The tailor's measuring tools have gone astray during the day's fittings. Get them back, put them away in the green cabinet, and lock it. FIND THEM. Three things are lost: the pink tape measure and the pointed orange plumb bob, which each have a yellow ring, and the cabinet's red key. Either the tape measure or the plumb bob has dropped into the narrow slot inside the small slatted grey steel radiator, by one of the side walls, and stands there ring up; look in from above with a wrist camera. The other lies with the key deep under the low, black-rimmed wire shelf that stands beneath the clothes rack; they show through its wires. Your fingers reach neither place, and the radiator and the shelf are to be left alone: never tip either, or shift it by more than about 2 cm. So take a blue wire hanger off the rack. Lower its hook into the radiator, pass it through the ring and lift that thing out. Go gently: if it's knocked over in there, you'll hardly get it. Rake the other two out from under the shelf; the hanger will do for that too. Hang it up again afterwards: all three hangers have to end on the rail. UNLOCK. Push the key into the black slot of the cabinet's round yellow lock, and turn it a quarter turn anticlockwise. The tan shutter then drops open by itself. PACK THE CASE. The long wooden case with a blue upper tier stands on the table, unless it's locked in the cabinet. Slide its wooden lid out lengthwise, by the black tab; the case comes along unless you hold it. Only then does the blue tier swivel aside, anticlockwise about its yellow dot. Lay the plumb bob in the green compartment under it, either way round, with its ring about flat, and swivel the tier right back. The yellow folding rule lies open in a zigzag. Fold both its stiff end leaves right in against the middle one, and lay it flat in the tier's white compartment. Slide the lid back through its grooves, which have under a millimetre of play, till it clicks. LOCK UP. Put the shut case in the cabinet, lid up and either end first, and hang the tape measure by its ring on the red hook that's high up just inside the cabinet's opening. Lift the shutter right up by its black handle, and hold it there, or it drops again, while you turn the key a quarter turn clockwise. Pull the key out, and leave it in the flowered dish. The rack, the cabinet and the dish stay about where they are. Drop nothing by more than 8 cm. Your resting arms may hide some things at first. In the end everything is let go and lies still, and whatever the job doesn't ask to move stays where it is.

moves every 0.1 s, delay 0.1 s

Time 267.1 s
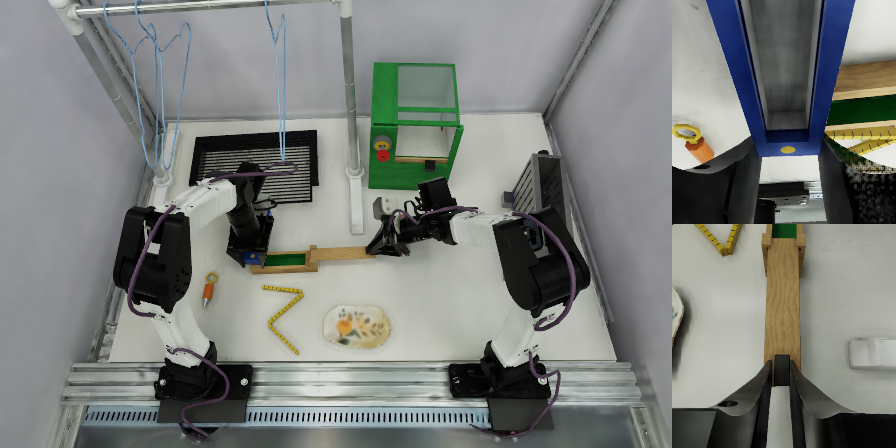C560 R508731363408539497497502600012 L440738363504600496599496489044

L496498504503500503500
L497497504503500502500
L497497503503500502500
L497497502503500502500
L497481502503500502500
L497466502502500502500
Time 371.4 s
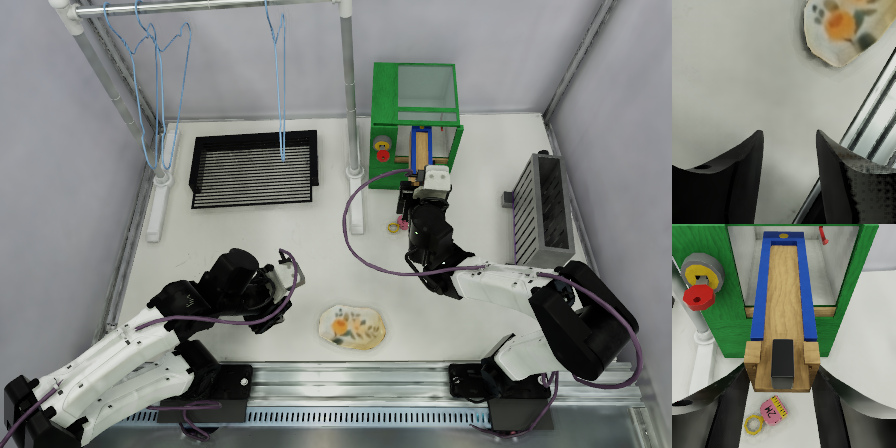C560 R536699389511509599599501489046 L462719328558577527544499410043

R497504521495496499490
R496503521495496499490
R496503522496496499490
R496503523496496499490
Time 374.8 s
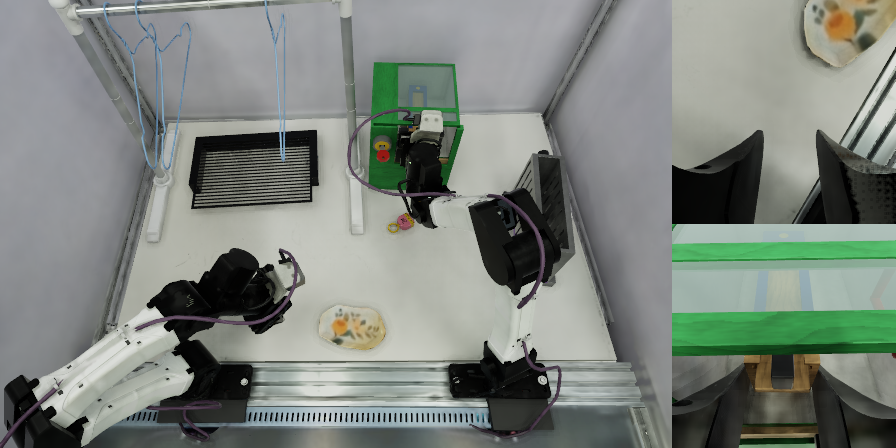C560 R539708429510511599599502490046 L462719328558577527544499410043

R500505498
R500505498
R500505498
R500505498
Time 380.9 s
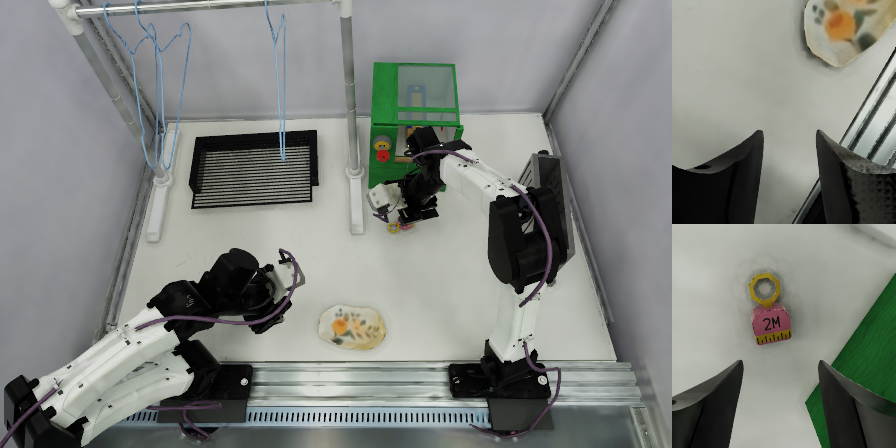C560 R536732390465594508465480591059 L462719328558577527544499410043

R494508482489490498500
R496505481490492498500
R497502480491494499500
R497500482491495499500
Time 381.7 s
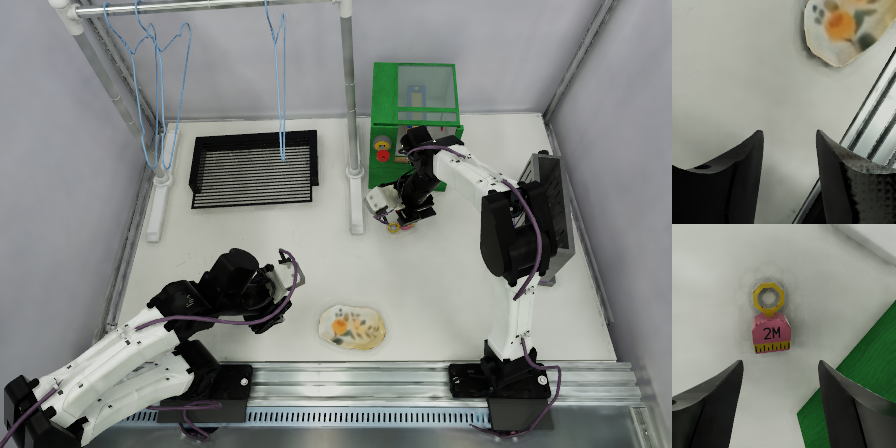C560 R534733390466594501457483589059 L462719328558577527544499410043

R502502488494499499500
R503501492496500499500
R502500495
R502500498
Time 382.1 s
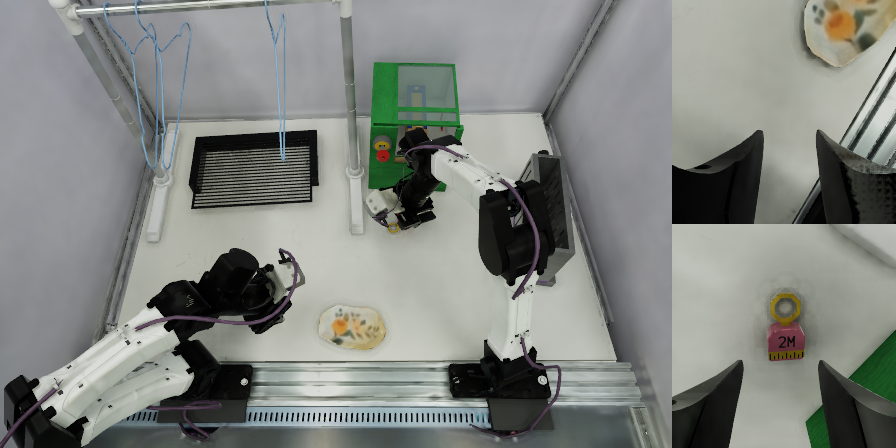C560 R534734387467594495455489589059 L462719328558577527544499410043

hold
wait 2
R500507505
R500514509500500500500
R501515509
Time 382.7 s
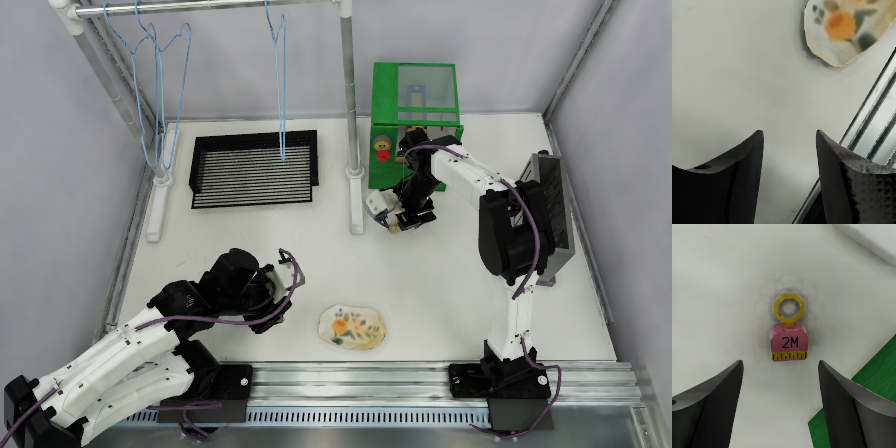C560 R534734386467594494455490589059 L462719328558577527544499410043

R501518510499499499500
R500515511
R499511513
R500509512
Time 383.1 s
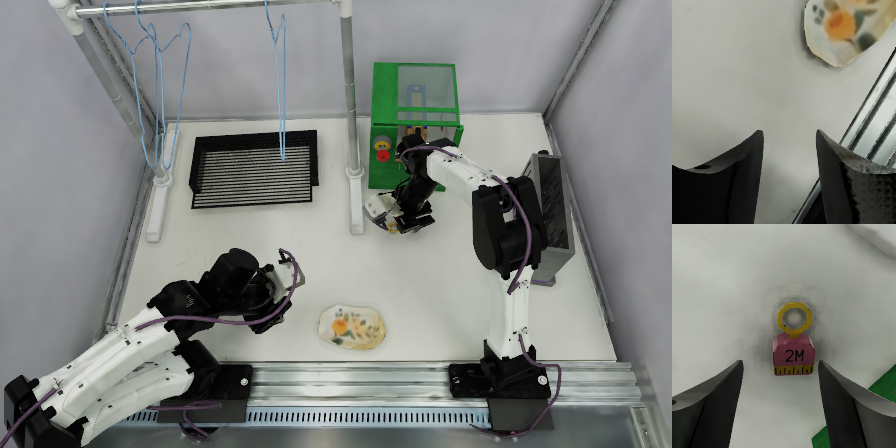C560 R534739386469594490454494588059 L462719328558577527544499410043

R500509511
R501509510
R501511508
R502512507
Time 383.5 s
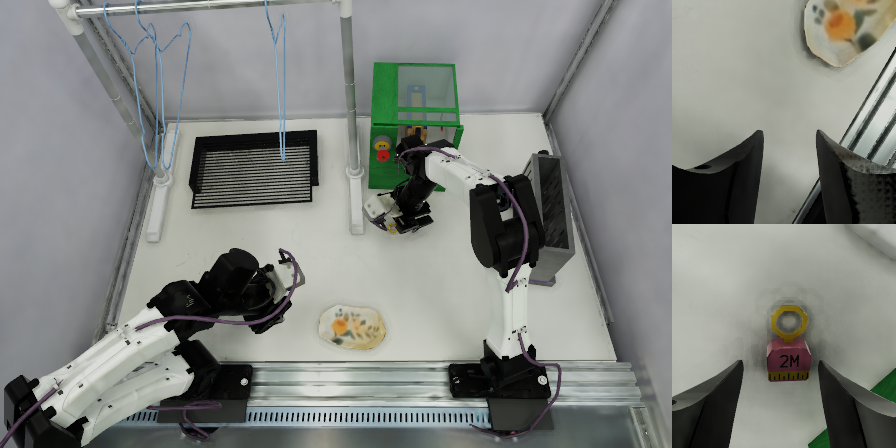C560 R533741387468594491453493588059 L462719328558577527544499410043

R502512505
R503512503
R503511501
R503510500
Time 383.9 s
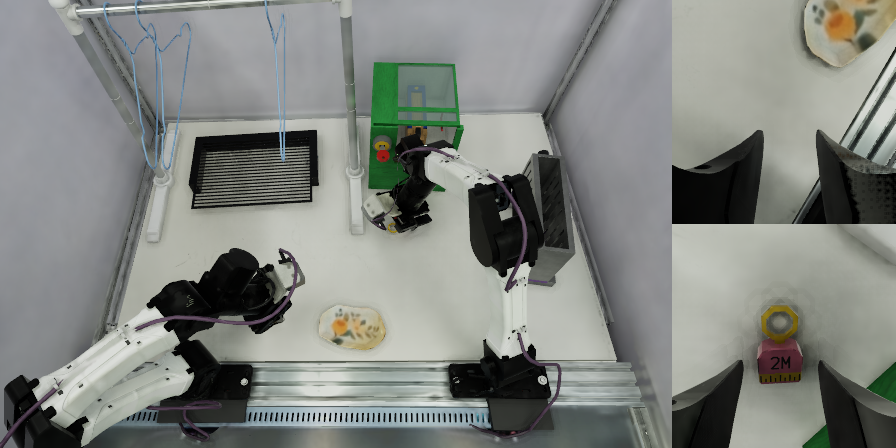C560 R533742389468594493453491588059 L462719328558577527544499410043

R504510499
R504510499
R504509499499501500496
R503506500
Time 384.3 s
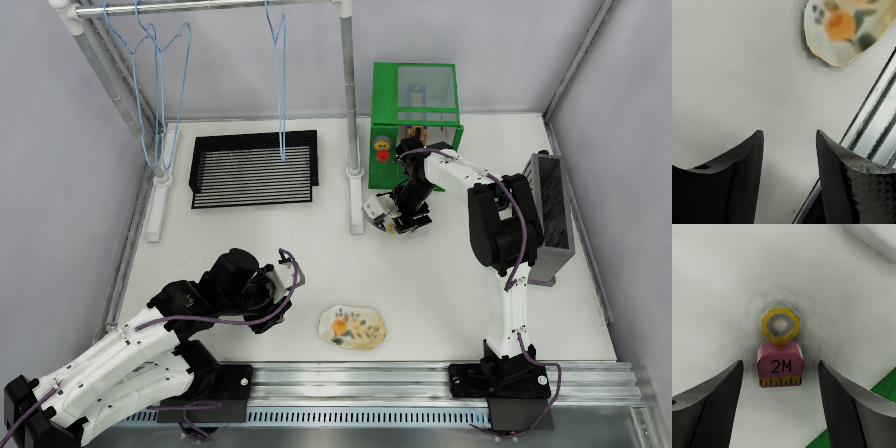C560 R533743389468594493454491588058 L462719328558577527544499410043

R502502501
hold
hold
hold
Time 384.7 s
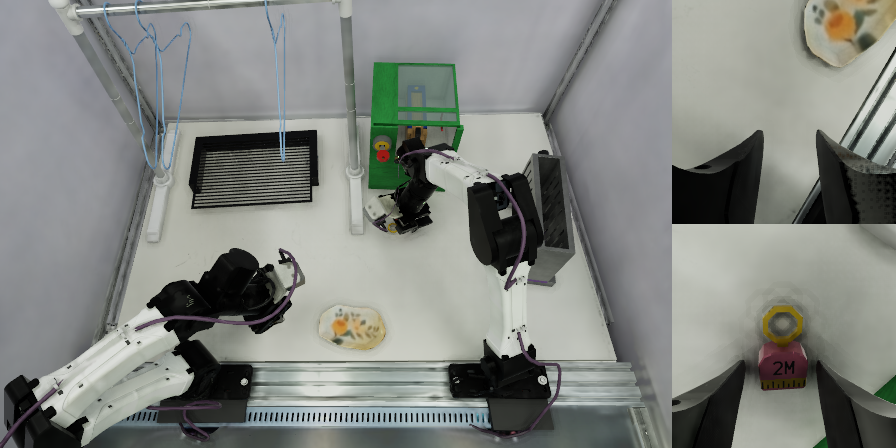C560 R534745389468594493454491588055 L462719328558577527544499410043

hold
hold
R499499499500500500460
R500499499500500500460
R500499499500500500460
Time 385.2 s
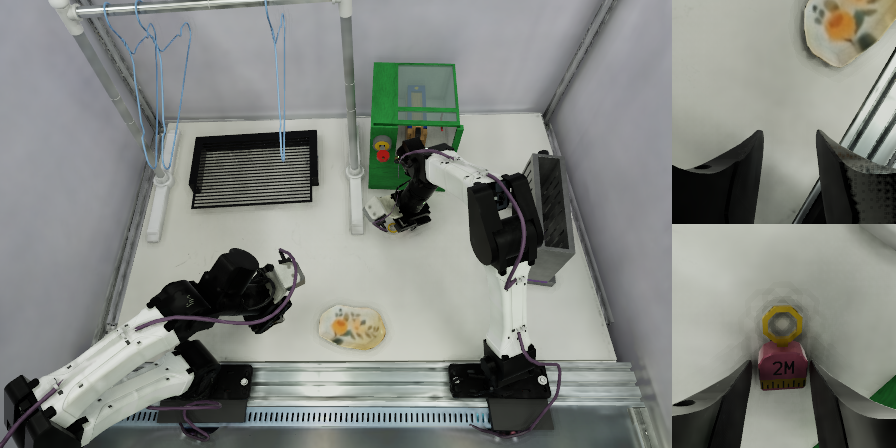C560 R534745389468594493454491588044 L462719328558577527544499410043

R501499499499500500465
R501499498499500499465
R501499498499500499465
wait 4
R501489495498500499490 L507495512501494498500
R503479490497501499490 L515490525502487496500
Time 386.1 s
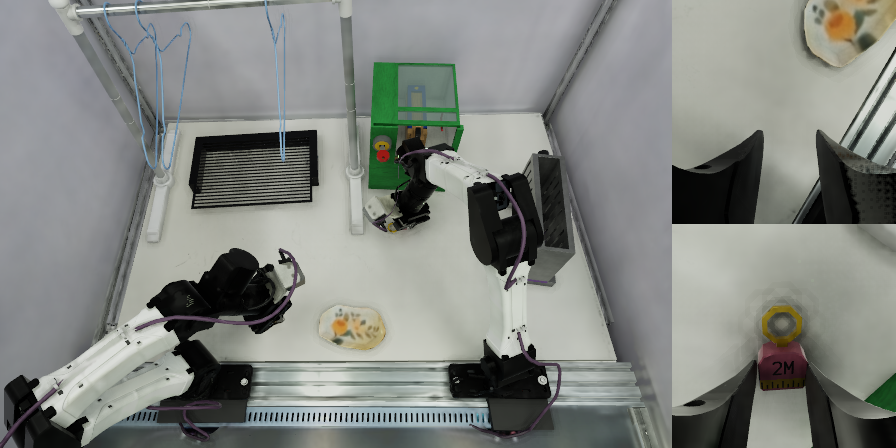C560 R534745389468594493454491588037 L462719328558577528544499410043

R503478490497501499490 L516489526502487495500
R502464493501504500490 L521486533503483493500
R501450498505507502490 L523484536503481491500
R499449502507507502490 L520483531504483491500
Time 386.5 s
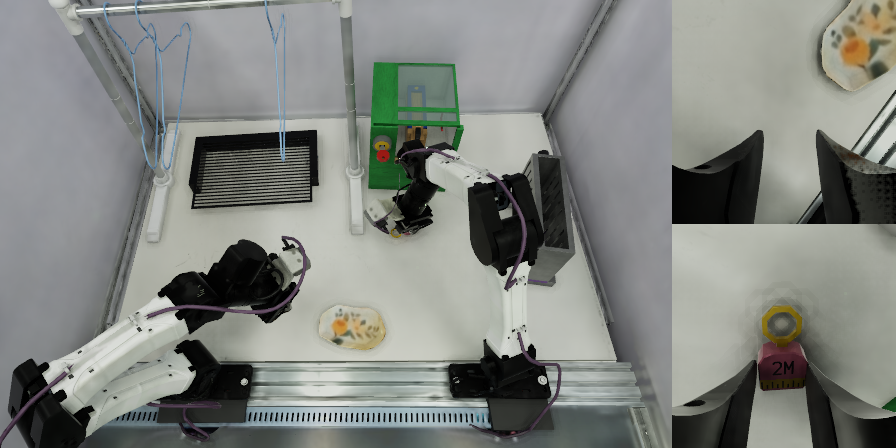C560 R535743385470594487455497589037 L465717335555576534554498416043

R500444505509511504490 L525480534505482489500
R501446506510515505490 L526481535505481487500
R500458505508514504490 L522484529504484489500
R501457505509517506490 L525483532504483487500
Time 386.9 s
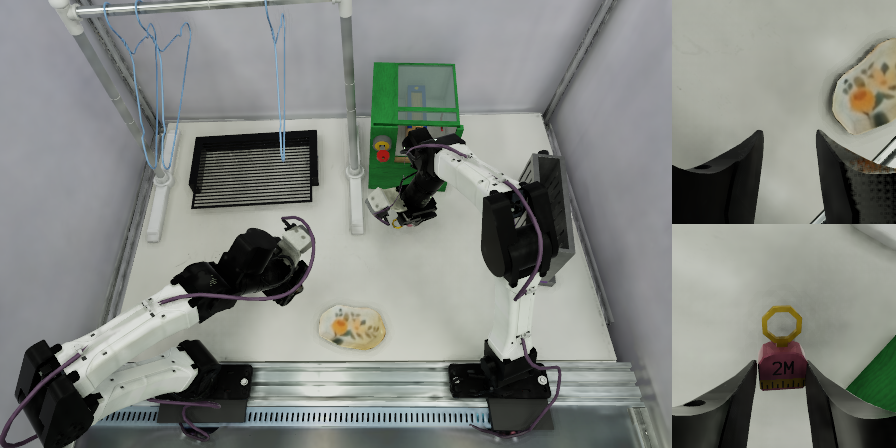C560 R536731385467594495462491592037 L471714344554571545568495426043

R502459504509519507490 L527480534504481486500
R504462504509522508490 L532478539504479483500
R503461507511524510490 L534477542505477482500
R501463510512525511490 L533476541505477480500
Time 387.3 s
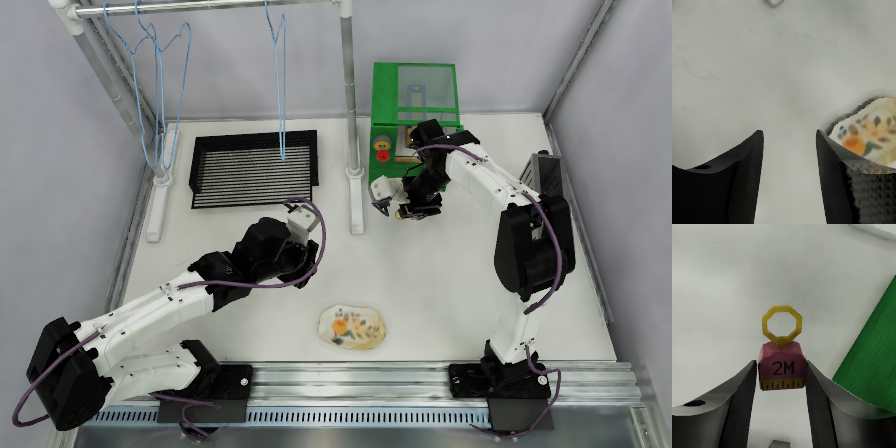C560 R537721383464593505477485596037 L477711353552565555578489439043

R500465512512525512490 L533475540506477479500
R500467513512525513490 L532475539506477477500
R500468515512525514490 L532475537506478477500
R500468515512525514490 L531476536505478476500
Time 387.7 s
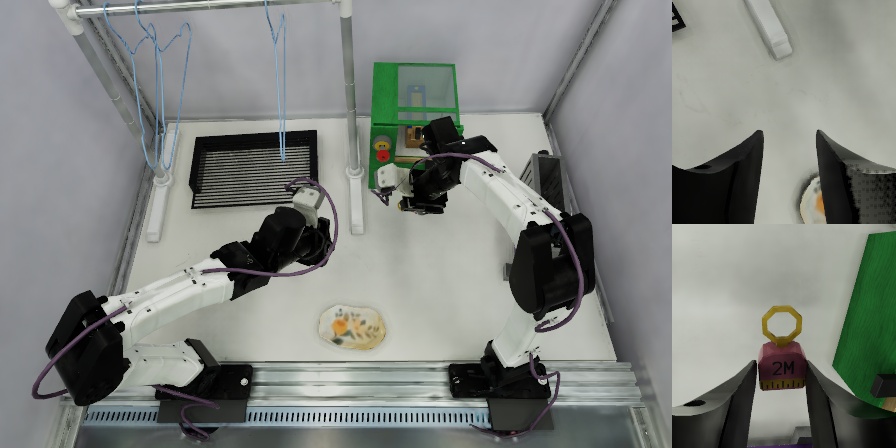C560 R538715383460589519499479598037 L485707364549556567587478456043

R499467516513524515490 L531475535506479475500
R499467516513524515490 L530476533506479475500
R501468517513525515490 L528476532506480474500
R502468518514525515490 L527477530505480474500
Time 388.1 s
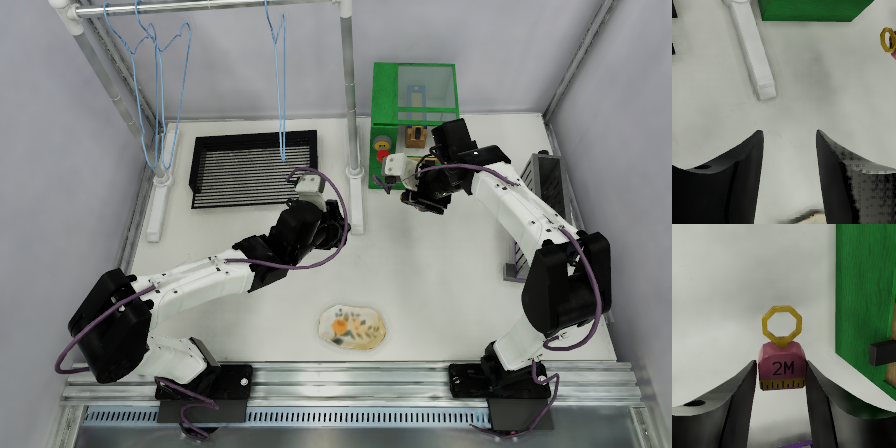C560 R539711383457585531519475595037 L492705372545546576588464469043

R503469519514526514490 L526477529505481473500
R504470519514526514490 L525478527505482473500
R504469520514527514490 L524479525505482472500
R505470520515527514490 L523480523505483472500
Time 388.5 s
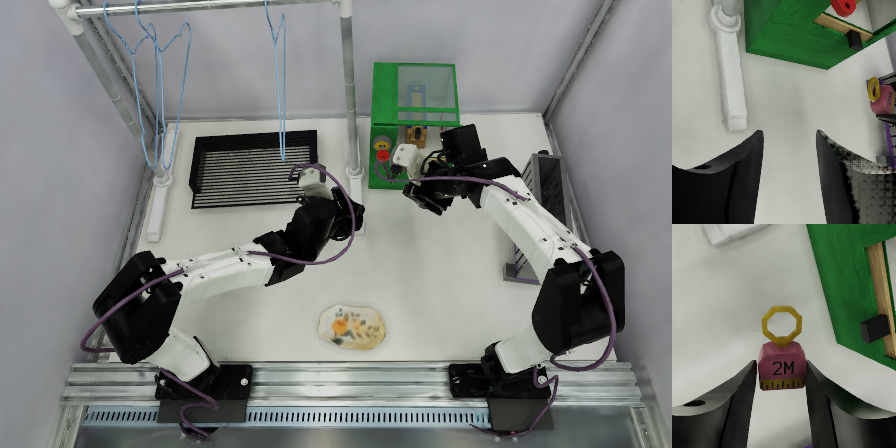C560 R539707383456578545543474586037 L500702380539534585582445485043

R505469520515527514490 L522480521506483472500
R506470520515527514490 L520481519506484472500
R505469521516527514490 L518482518505484471500
R504470520516527514490 L516484517505484471500
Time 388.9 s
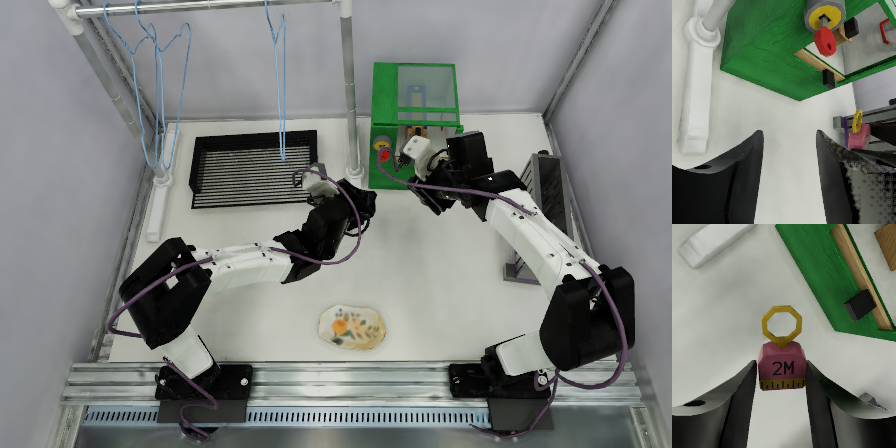C560 R541705384461572558563475573037 L506700386533524591569428494043

R503470519516527515490 L515484516505485471500
R503470519517527515490 L514487514505486471500
R504470520517528515490 L513488511505486471500
R504470519518528515490 L511489510505487470500
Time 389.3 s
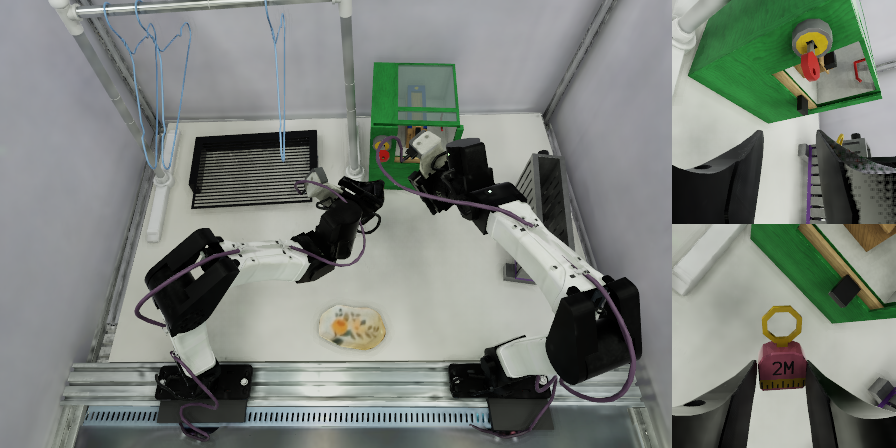C560 R541704385468566568579479557037 L510699391525514596550414500043

R504470519518528515490 L510491508505487470500
R505470518518528516490 L508492507505488470500
R506469518519528516490 L507493506505488471500
R507468518520527517490 L505493503504491478500
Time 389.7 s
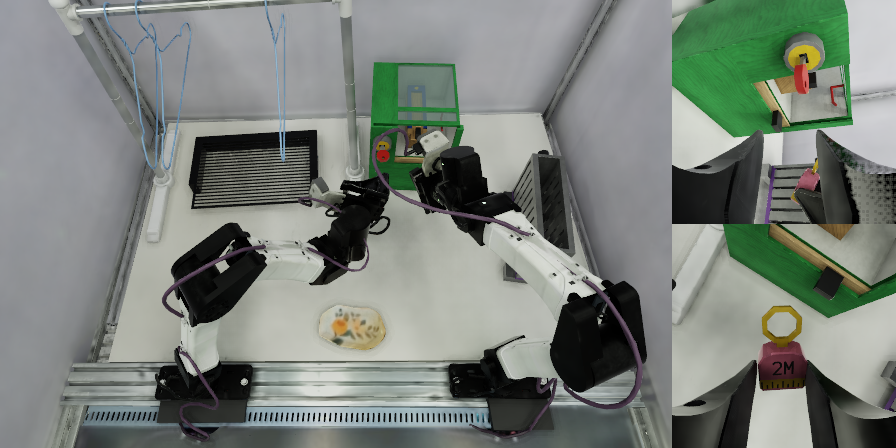C560 R542704386479560577591483538037 L513699394516506598527404501043

R507468517520527517490 L502493500503494485500
R507467517521527518490 L500493498502496491500
R507466517522527518490 L500495498501498495500
R507466517522526519490 L502498497501499497500
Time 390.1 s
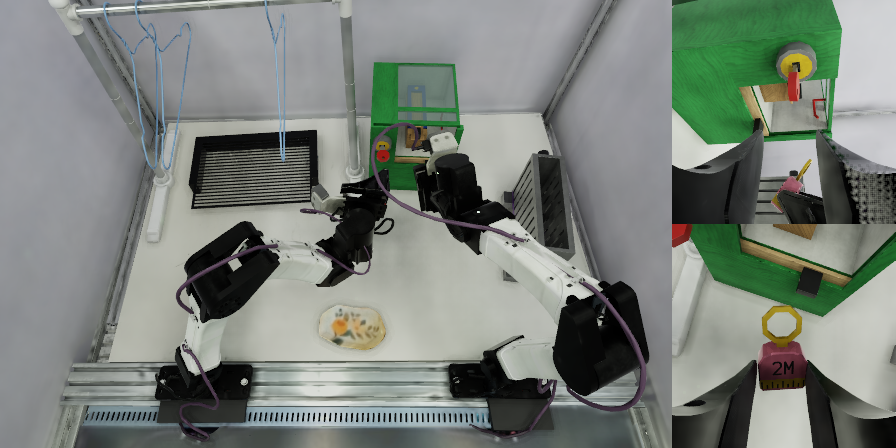C560 R542704388490553584598490518037 L514698395511501599513401500043

R508466517522526519490 L503499497
R508465519523525520490 L503500497
R507467520523525520490 L502502498
R507473524522523520490 L501503499
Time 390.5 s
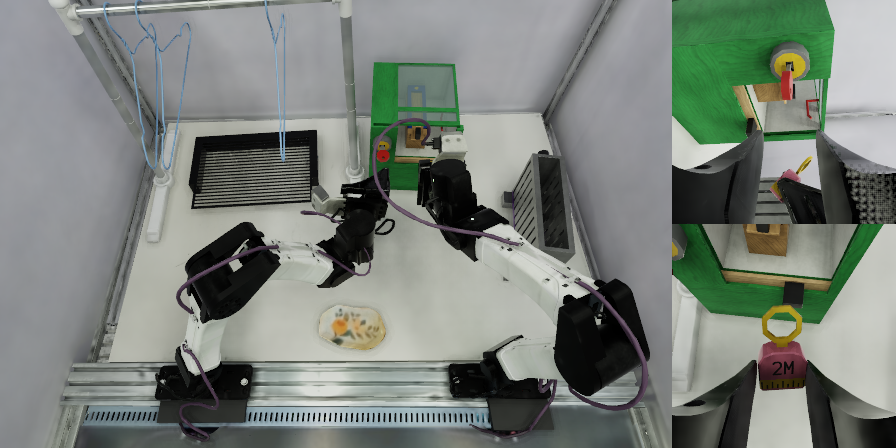C560 R543702390500545589600499500037 L514697394510500599511401499043

R507480527520521518490 L500503500
R508486528516517515490 L500502500
R509487526514514512490
R510484523513511510490
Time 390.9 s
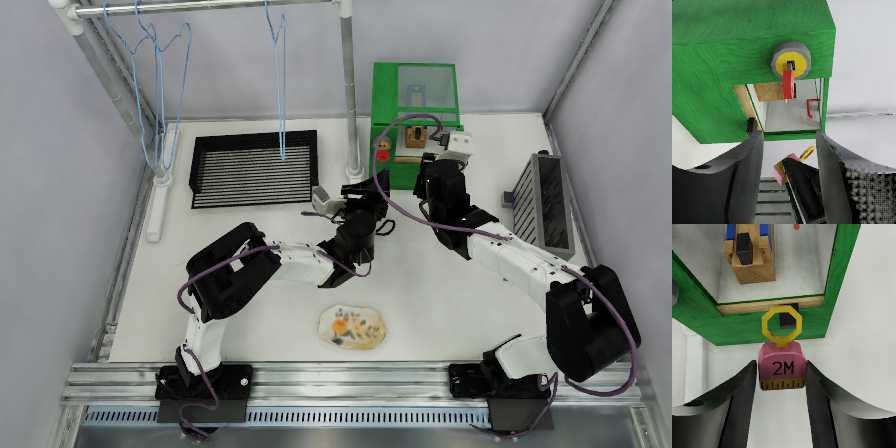C560 R543701395509537592598511486037 L514697394510500599510401499043

R510480522514510509490
R509478520513509508490
R507478519513508507490
R506478519512508506490
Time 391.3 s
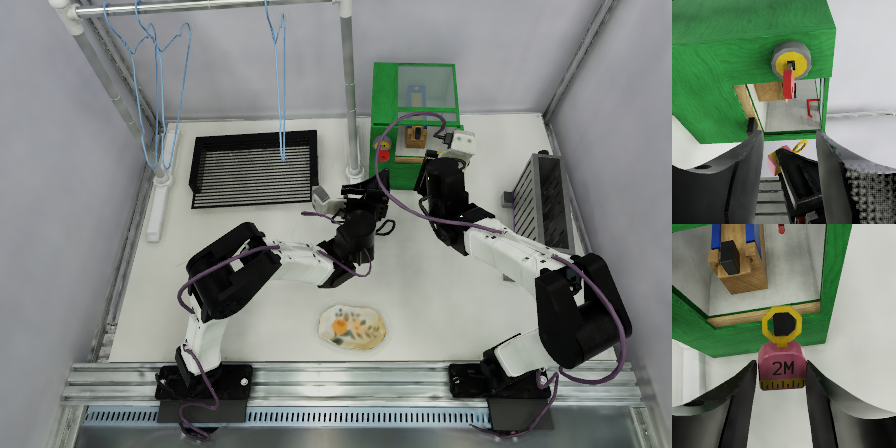C560 R545704399513536592597515481037 L514697394510500599511401499043

R506477520513508506490
R506475519513507506490
R505471517513507506490
R504468515513507506490
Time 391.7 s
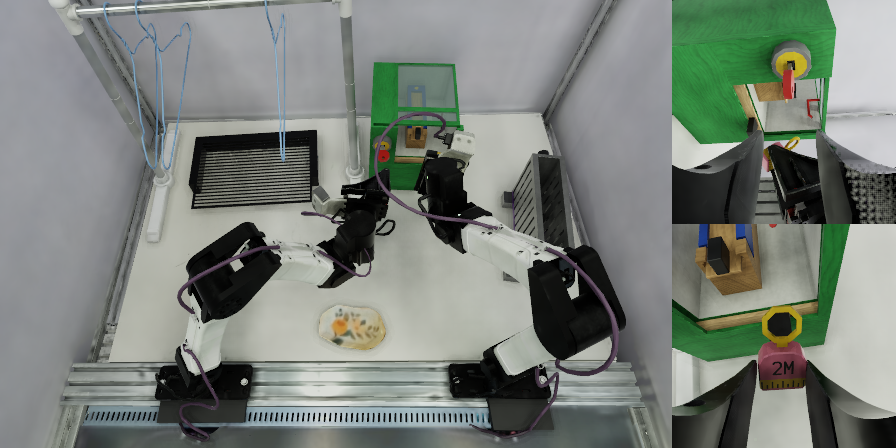C560 R546707401514537592597515479037 L514697394510500599511401499043

R502468514513506506490
R502468514513506506490
R503469513513506506490
R502470512512505506490
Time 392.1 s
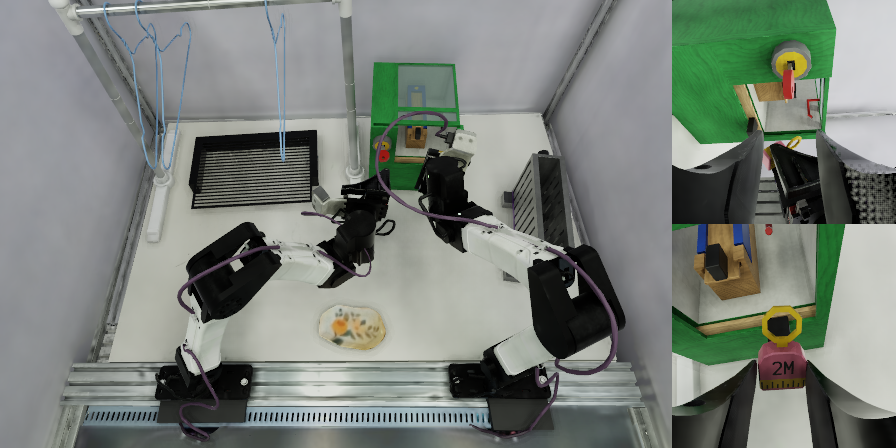C560 R547706402515536592596516478037 L514697394510500599511401499043

R501477509510504504490
R501485506507502503490
R501492503504501502490
R500497501
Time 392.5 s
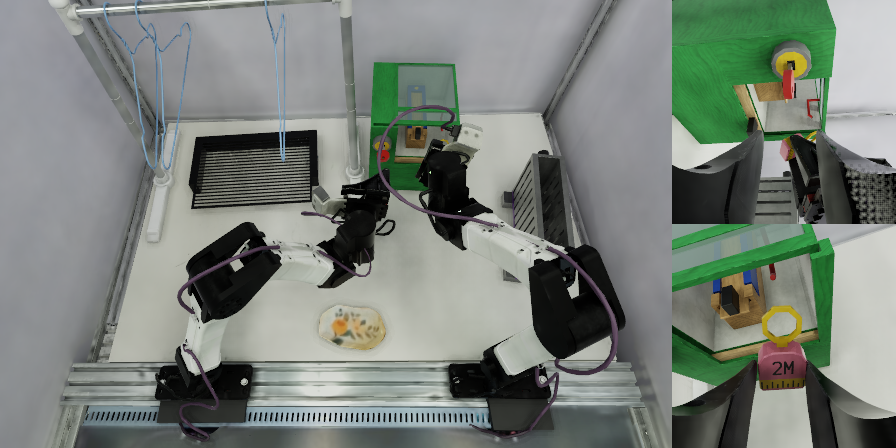C560 R547699405518527595594522476037 L514697394510500599511401499043

hold
R499502499
R500502499
R499502499
R500502499
R499502499
R499502499
R499502499
R499502499
R499502502
R499502506
R499503509499500499490
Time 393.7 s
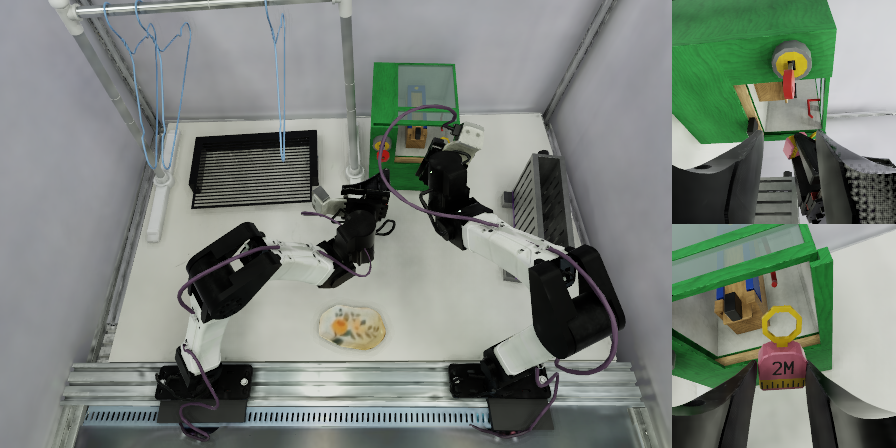C560 R547698406518526595594523476037 L514697394510500599511401499043

R499503511
R498505508
R499504507499500499490
R499502508
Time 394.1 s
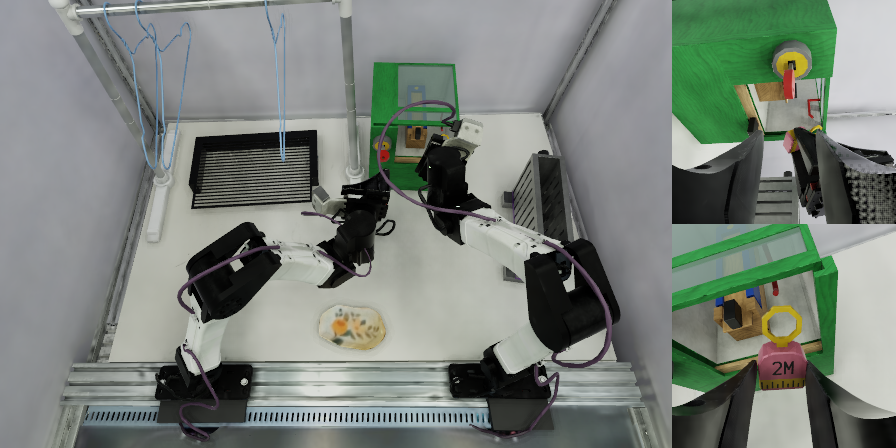C560 R547698408519526595594523475037 L514697394510500599511401499043

R499502508
R499502509499501499490
R499502509
R499502508
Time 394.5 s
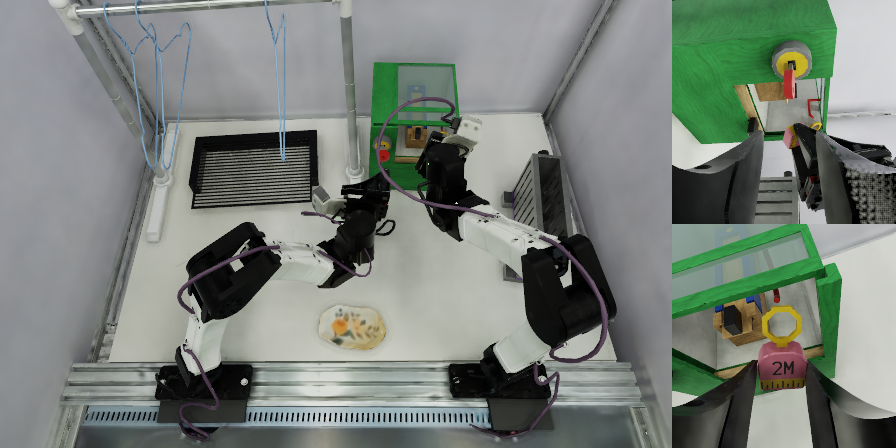C560 R547698410519526594594523474037 L514697394510500599511401499043

R500503505
R501505502
R500504501
R500504501
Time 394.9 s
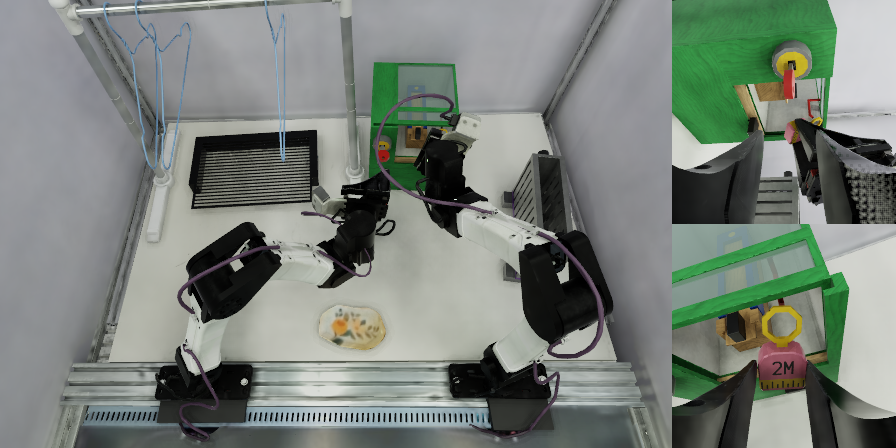C560 R547698412520526595594523474037 L514697394510500599511401499043

R500504501
R500504501
R500503500
hold
hold
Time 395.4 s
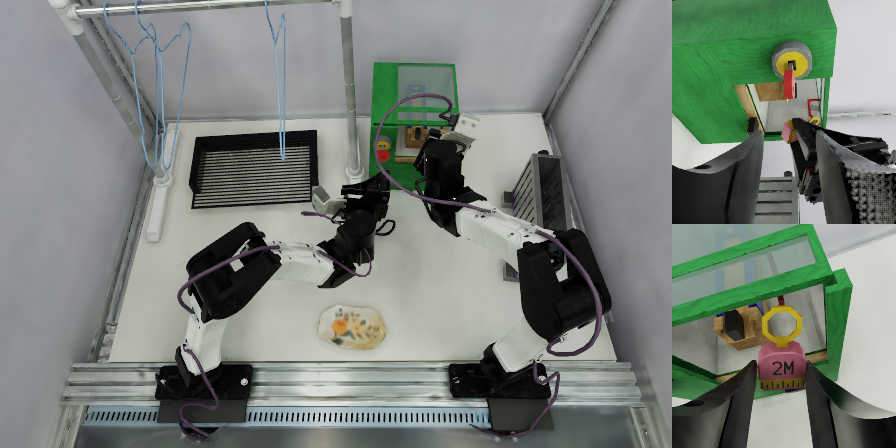C560 R547699412520527594594523474037 L514697394510500599511401499043

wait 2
R501499502
R502499503
R502499505
R502500505500501500490
R502500505
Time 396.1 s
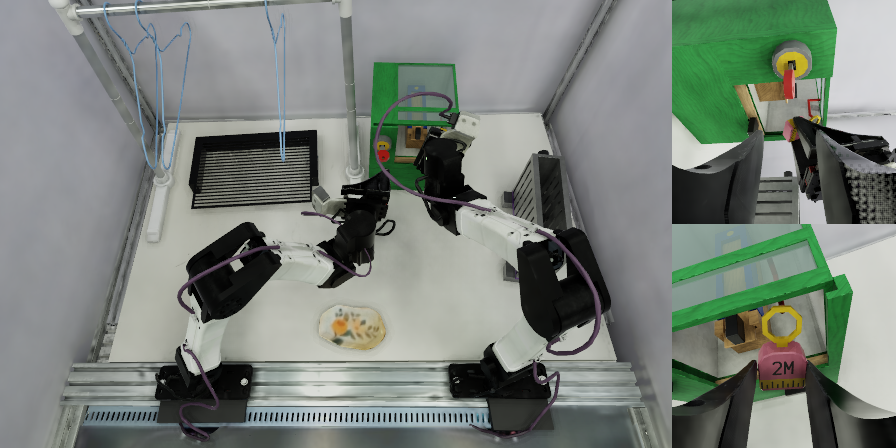C560 R547699413520527594594523473037 L514697394510500599511401499043

R501500505
R501500505
R501500505500501500490
R501501505
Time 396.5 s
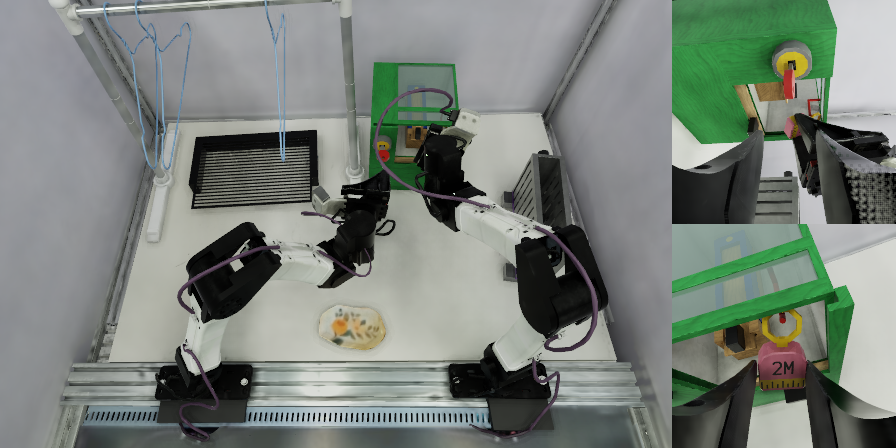C560 R547698414521527594593523473037 L514697394510500599511401499043

R501502505
R502502505
R502502505
R501502505
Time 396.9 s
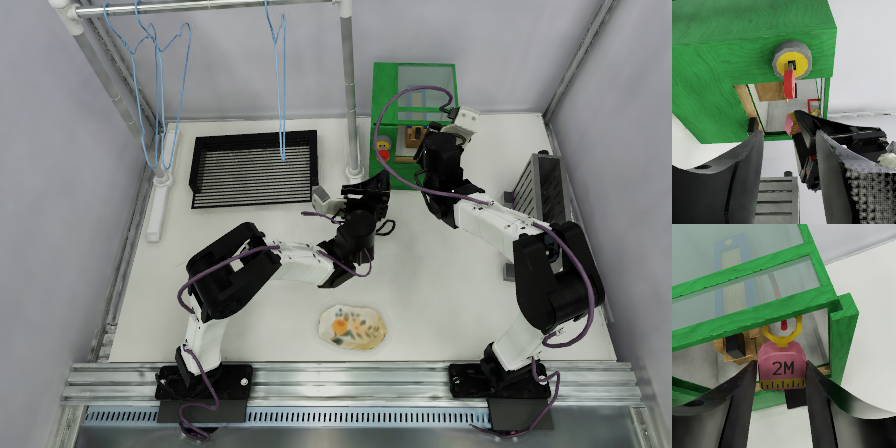C560 R548698416521527594593523472036 L514697394510500599511401499043

R500502505
R500502506
R500502506500500500490
R500501505
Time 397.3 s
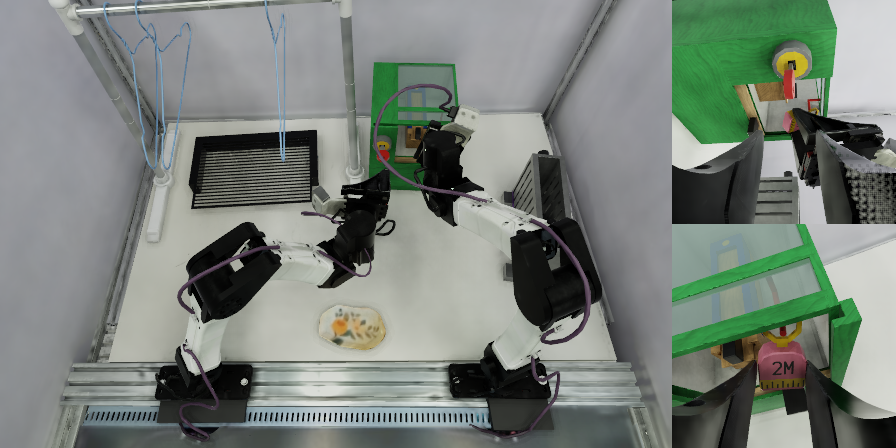C560 R548699417522527594593522472036 L514697394510500599511401499043

R499500503
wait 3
R499501501
R499502501
R499504501
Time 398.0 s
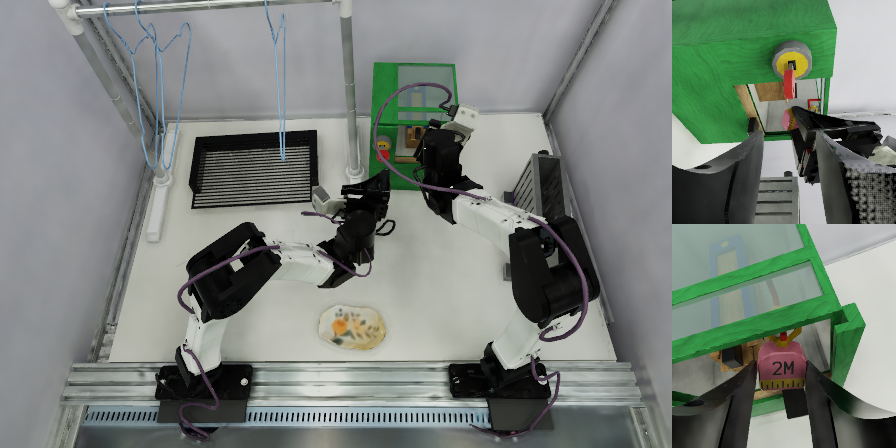C560 R548699418522527594593522471036 L514697394510500599511401499043

R498504502500500500490
R499502501
R499501501
R500498501
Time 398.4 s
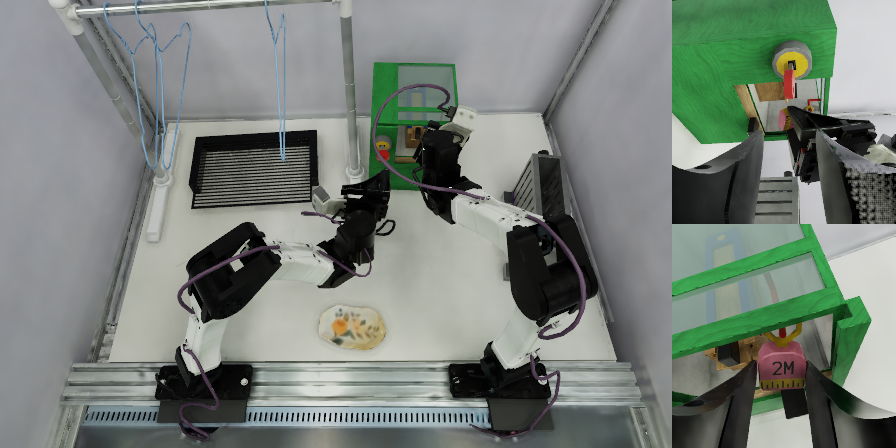C560 R548701418522528593593522471036 L514697394510500599511401499043

R499498501
R499498501
R499498501
R500498501
R500498501501500500514
R500498501501500500509
R500499500500500500508
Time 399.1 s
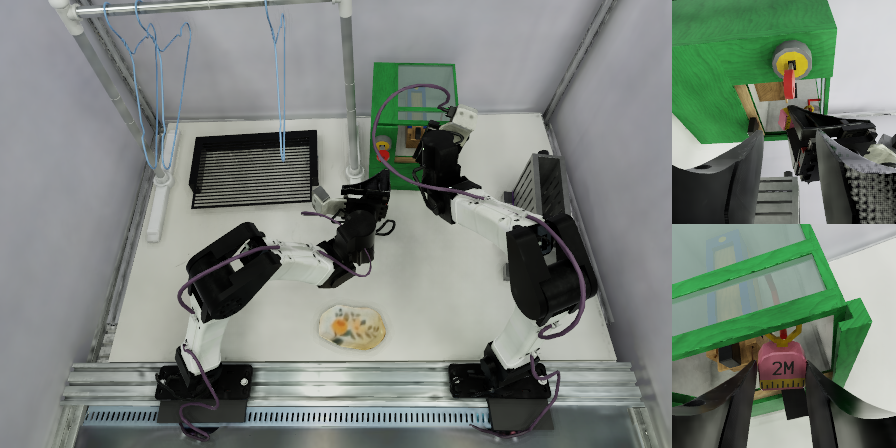C560 R548701419522528593593522471041 L514697394510500599511401499043

hold
hold
hold
hold
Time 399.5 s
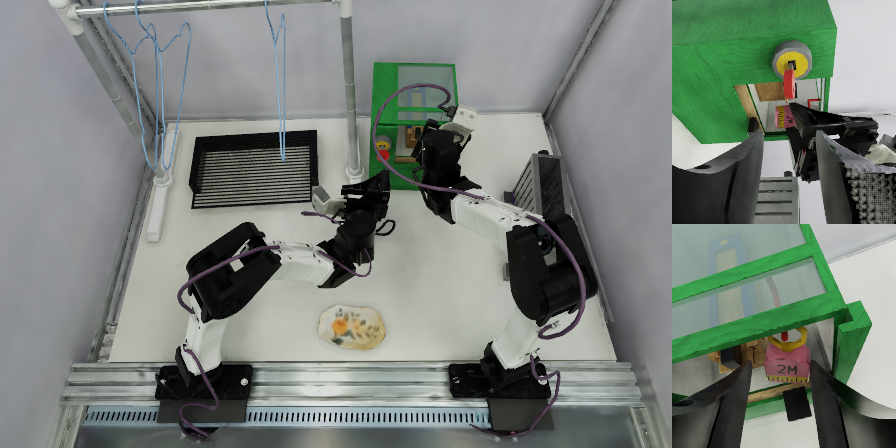C560 R548700419522527594593522471045 L514697394510500599511401499043

hold
hold
R499500494
R498499489
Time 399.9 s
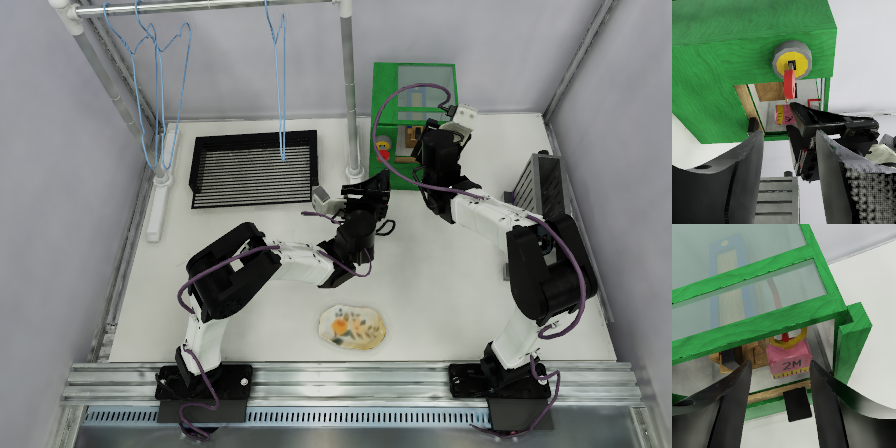C560 R548700419522527594593523471045 L514697394510500599511401499043

R497498483
R497496477
R494494468
R494494461
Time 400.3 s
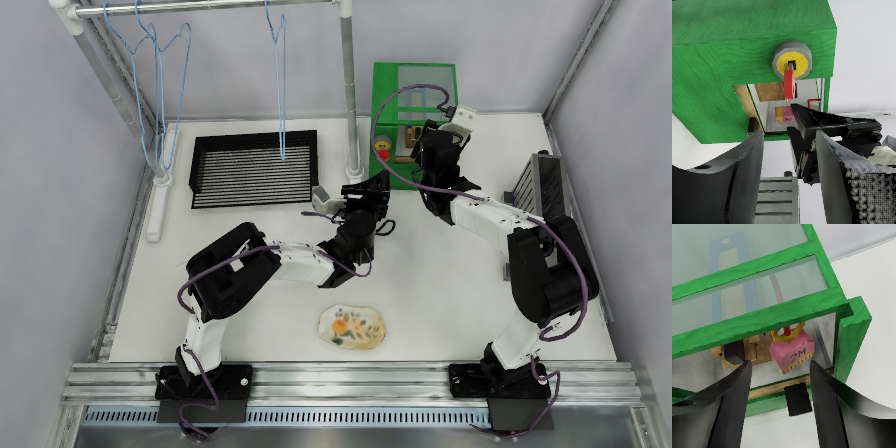C560 R547700418522527594593522471045 L514697394510500599511401499043

R496503464499497498500
R499514469499493496500
R503529478499488493508
R501535486500483491508
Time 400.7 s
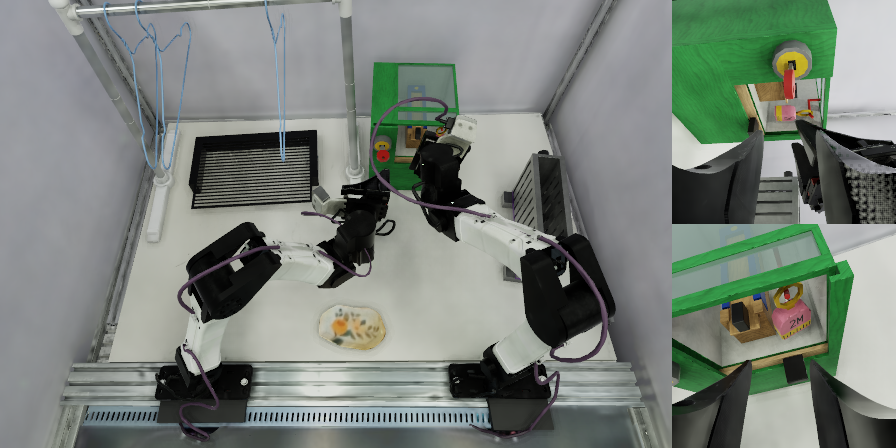C560 R545698409521526594594521474045 L514697394510500599511401499043

R499523493502484494506
R498515495505483494506
R495512495506482494505
R495517492505482493500
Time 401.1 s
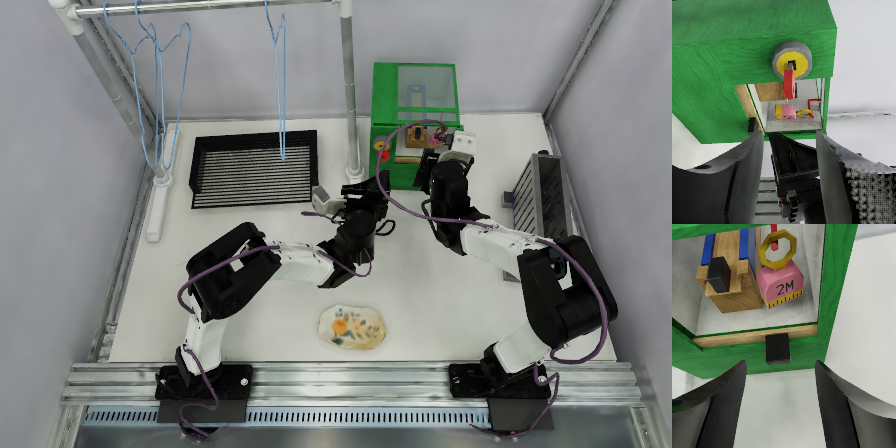C560 R548707406512527595598513484053 L514697394510500599511401499043

R494515493504486495500
R495512494504487496505
R494511493504488496505
R496512491503489496500
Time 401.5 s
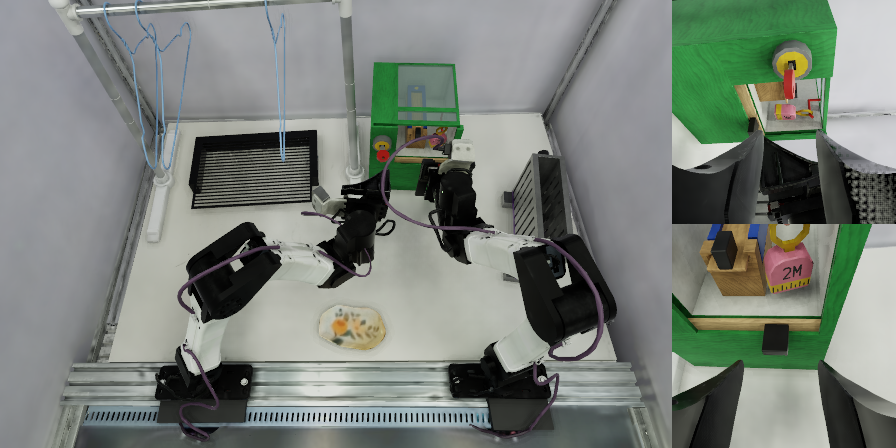C560 R548711405501523597600507497060 L514697394510500599511401499043

R497513491503490496500
R497513491503490496500
R497514491503489496500
R497512491502491497500
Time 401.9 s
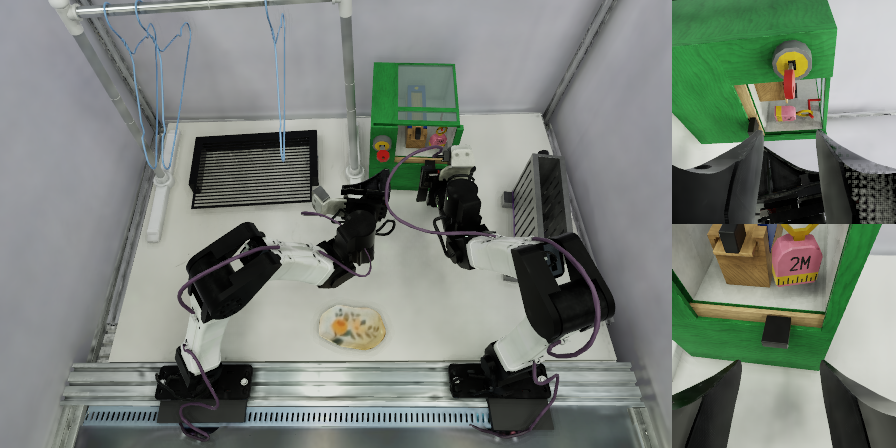C560 R548713404495521598600503504061 L514697394510500599511401499043

R496508492501493498500
R495505493501495499500
R495504493501496500500
R496505493500497500500
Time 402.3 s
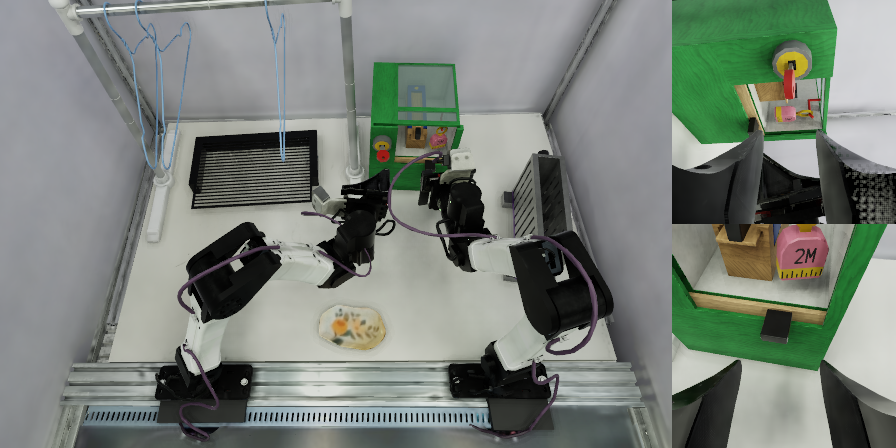C560 R548715403492520598600500508061 L514697394510500599511401499043

R497506493500497500500
R498506494
R498503496
R498500499
